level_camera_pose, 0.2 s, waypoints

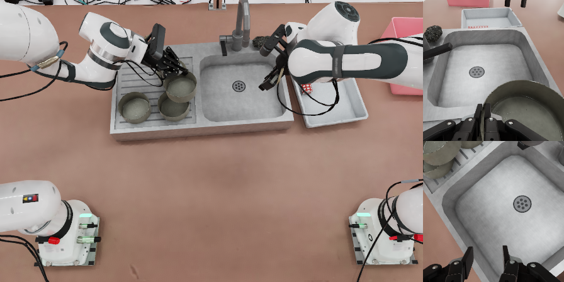R 175 827 531, -38 92 5, 54 17 83, 43. L -106 869 606, 77 64 -3, -2 -2 -100, 8. Camera 1037, -1 93 36, 100 1 0
R544707383462592505554517583043 L473717402577564497498498400008

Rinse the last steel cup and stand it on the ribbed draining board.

R554709390470595503568520571042 L462715405577564497496500400000
